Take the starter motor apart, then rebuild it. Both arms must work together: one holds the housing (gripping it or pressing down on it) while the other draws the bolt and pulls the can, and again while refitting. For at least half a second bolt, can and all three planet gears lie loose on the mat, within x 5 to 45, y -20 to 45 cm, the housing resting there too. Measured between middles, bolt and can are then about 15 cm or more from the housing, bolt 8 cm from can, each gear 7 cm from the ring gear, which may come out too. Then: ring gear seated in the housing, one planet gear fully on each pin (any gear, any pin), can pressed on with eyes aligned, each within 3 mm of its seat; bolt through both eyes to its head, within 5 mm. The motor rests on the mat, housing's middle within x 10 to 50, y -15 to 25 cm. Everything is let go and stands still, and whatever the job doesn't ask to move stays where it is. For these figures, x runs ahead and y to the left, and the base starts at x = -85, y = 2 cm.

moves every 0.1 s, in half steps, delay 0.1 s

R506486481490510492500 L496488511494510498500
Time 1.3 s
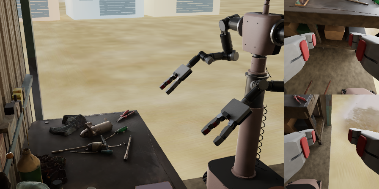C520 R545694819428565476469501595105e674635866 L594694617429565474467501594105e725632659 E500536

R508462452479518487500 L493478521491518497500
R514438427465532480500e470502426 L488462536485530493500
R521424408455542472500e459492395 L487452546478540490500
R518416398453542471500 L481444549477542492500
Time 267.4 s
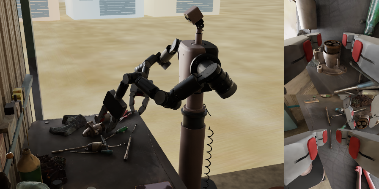C520 R491688691482555419402500522033e533629830 L442702671463585538560553440070e526628596 E500536

L498502498
L496502498
L496500496
R500500500500500500505 L496500496
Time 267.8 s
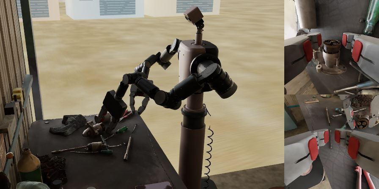C520 R491688691482555419402500522026e533629830 L441702670463585537560553440069e526628596 E500536

R500500500500500500506 L496500496
L496500496
hold
hold
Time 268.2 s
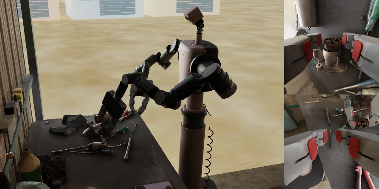C520 R491688691482555419402500522031e533629830 L441702669463585537560553440069e526627595 E500536

hold
hold
R500500500500500500506
R500500500500500500505
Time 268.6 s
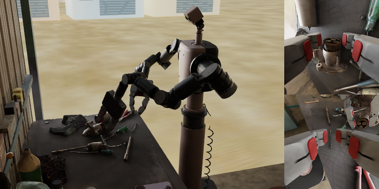C520 R491688691482555419402500522032e533629830 L440702669463585537560553440069e526627595 E500536

hold
hold
hold
R500500500500500500505
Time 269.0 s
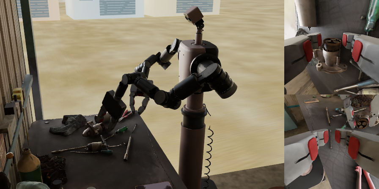C520 R491688691482555419402500522026e533629830 L441702669463585537560553440069e526627595 E500536

R500500500500500500506
R500500502500500500505
R500500500
hold
